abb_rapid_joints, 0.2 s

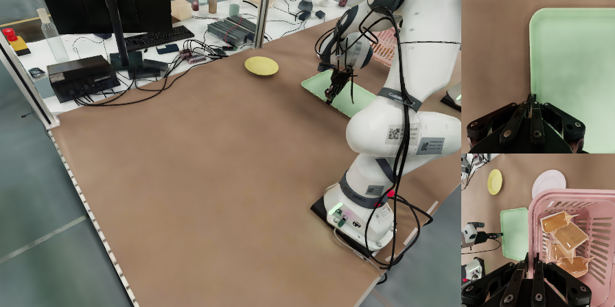R joints 6 -23 10 -151 38 131 -10, 383 -329 247, 0 42 -91, 0 -91 -42, 18. L joints -39 30 -10 -120 10 149 -56, 381 97 26, -1 -1 -100, 1 -100 1, 7. Camera -61 1135 766, 47 -46 -76, -63 -77 8
T_ROB_R: MoveAbsJ [6.1,-22.6,10.4,-151.2,38.3,131.2,-10.0], vmax, fine, tool0;
T_ROB_R: g_MoveTo 17.8;
T_ROB_L: MoveAbsJ [-38.7,30.1,-9.6,-120.4,10.4,149.5,-55.7], vmax, fine, tool0;
T_ROB_L: g_MoveTo 6.6;

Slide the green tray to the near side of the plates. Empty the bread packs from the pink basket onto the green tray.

T_ROB_R: MoveAbsJ [6.1,-22.5,10.4,-150.9,38.2,130.9,-10.1], vmax, fine, tool0;
T_ROB_R: g_MoveTo 0.0;
T_ROB_L: MoveAbsJ [-38.6,30.0,-9.6,-120.6,10.3,149.6,-55.6], vmax, fine, tool0;
T_ROB_L: g_MoveTo 0.0;
